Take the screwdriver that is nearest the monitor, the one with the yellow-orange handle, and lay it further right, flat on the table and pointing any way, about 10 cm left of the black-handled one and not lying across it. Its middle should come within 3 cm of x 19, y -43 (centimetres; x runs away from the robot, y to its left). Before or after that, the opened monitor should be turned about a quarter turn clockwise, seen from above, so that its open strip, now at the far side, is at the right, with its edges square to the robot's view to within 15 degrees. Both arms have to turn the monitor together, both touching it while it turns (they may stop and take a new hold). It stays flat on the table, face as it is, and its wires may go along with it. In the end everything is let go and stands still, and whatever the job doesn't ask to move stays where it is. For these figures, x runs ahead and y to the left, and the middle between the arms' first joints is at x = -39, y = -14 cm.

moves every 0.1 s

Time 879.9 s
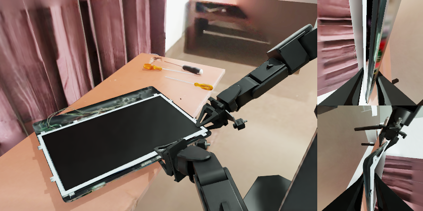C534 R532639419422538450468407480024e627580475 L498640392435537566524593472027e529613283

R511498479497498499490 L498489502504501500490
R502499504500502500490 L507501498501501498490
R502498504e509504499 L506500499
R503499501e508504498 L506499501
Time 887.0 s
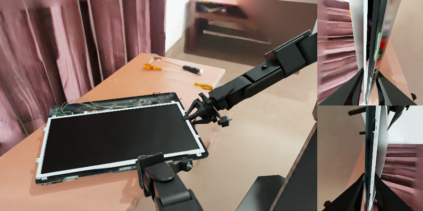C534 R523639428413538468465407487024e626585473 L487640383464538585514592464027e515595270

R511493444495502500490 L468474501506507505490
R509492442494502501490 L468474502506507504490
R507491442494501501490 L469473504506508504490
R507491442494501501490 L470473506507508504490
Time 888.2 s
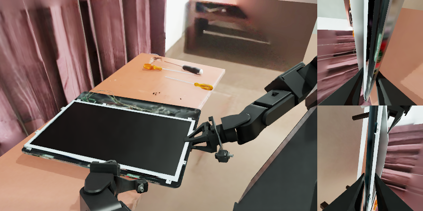C534 R521638400408538507463407505024e618607452 L467638378507538592496592462027e502585275

R494489451495503502490 L483478526508510502490
R491490453495504502490 L485479527508510502490
R488491454495504501490 L485481528508510502490
R487491456496504501490 L487482530508511501490
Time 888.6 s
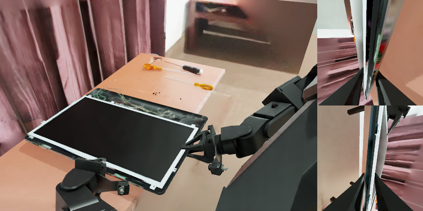C534 R517637391409537520464407511024e613614441 L461637379521538590489593464027e497585283

R486492458496505501490 L488483532507511501490
R485492459496505502490 L490484534507511501490
R486494462496504501490 L492486533507510500490
R486495465497502501490 L495489533507509500490
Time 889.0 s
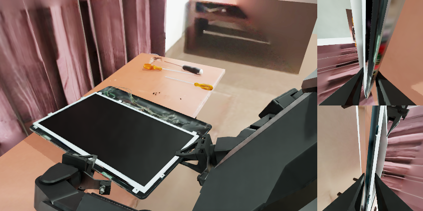C534 R513637384413537532466407516024e607619429 L455637382533537587484593466026e493585294

R490497472498501500490 L499492530505507499490
R493498477498500499490 L503494527504505499490
R496503495500501498490 L503503512501502498490
R498509511502503498490 L503513499498500497490
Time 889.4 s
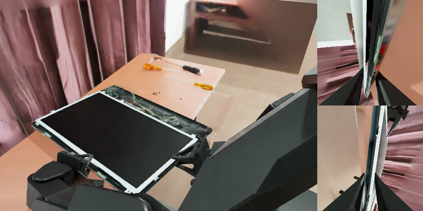C534 R510637382414537536466407516024e604620424 L453637383537538585483593467026e491585299

R499508511502502498490 L504511499498499498490
R499506509502502498490 L504509500
R498503507 L504507500
R498503508 L505506500
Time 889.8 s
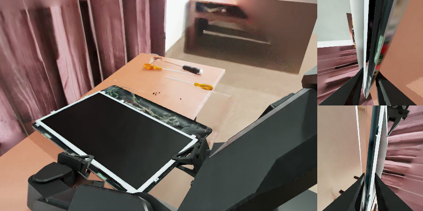C534 R511638382414538536466407516024e604620424 L453638383537538585483593466027e491585300

R498503508 L505506500
R498503508 L504506500
R498502507 L504504500
R498502506 L503503500
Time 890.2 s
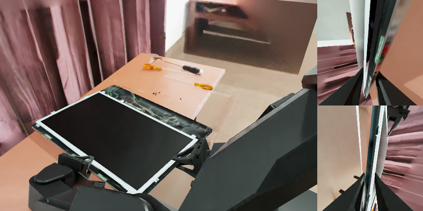C534 R511639382415538536465408515024e604620424 L453639383536538585484592465027e492585300

R498501506 L503503500
R498501506 L503503500
R498501506 L503503500
R498501506 L503503500
R498501506 L503502500
R497501505 L503502500
R497500505 L503502500
R498501506 L503502500
R498501506 L503502500
R497500505 L503502500
R497500505 L503502501
R498501506 L503502501
R498501506500501500520 L502502500500501499516
R499500505500501500520 L502501499500501499516
R505497502500501501516 L499499492500500499514
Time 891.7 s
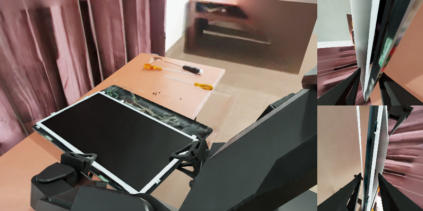C534 R511639384416539538465408515041e605620424 L455639383538538584484593466041e492585299

R512494495 L492497482
R528490491 L488493463500497500500
R542487485 L485486446500496501500
R542487490498497500500 L487479443499490502500
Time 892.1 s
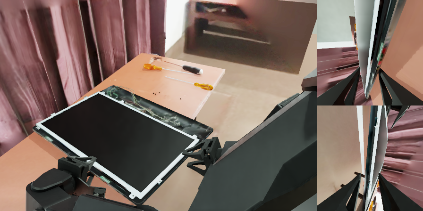C534 R519637384417538540465408515041e609621425 L456637377540535585486594468043e493585295

R534485499498497501500 L495478452497485502500e510472437
R522486505498498502500e524502506 L512486472498492500500e510478454
R516490502e520503501 L518497483498498499500
R510495498 L507502492499497499500
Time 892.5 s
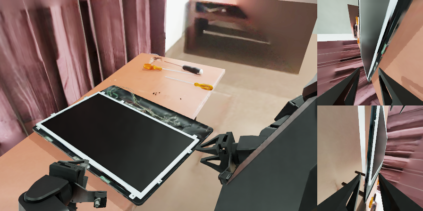C534 R528634385416539538464408515041e618622428 L456628366527536589488593466043e496576277

R504495498 L502506491
R502496499 L495506488498497500500
R502496498 L493506487497497500500
R502496498 L494507487497497499500
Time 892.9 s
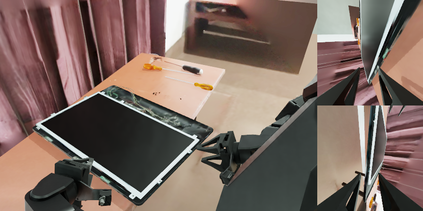C534 R529633385416538538465408515041e619622428 L457628367527535589489593466043e496577276

R502497498 L494507487497497500500
R501499499 L494506488498498500500
L497505493
L496504496
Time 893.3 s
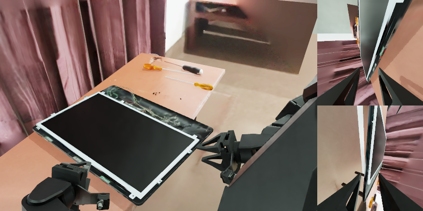C534 R529633385415538537465408515041e619622428 L456628365526537589489593465043e496576275

L498503498
hold
hold
hold
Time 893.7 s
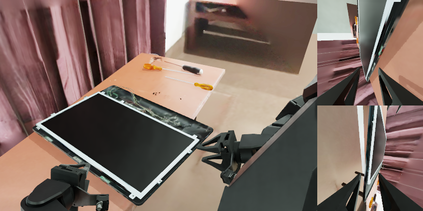C534 R529633385415538537465408516041e619622428 L455629364525537589489593464043e496576275

hold
hold
hold
hold
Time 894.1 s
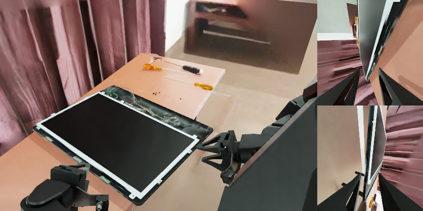C534 R529633385415538537465408516041e619622428 L455629364525537589489593464043e496576275

hold
hold
hold
hold
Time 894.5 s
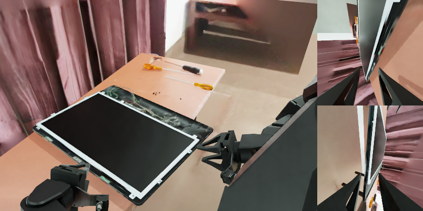C534 R529633385415538537465408516041e619622428 L455629364525537589489593464043e496576275

hold
hold
hold
hold
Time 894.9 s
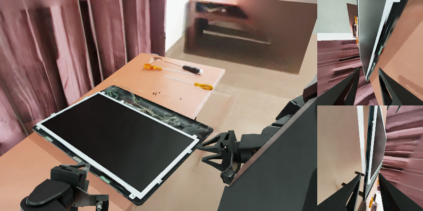C534 R529633385415538537465408516041e619622428 L455629364525537589489593464043e496576275

done
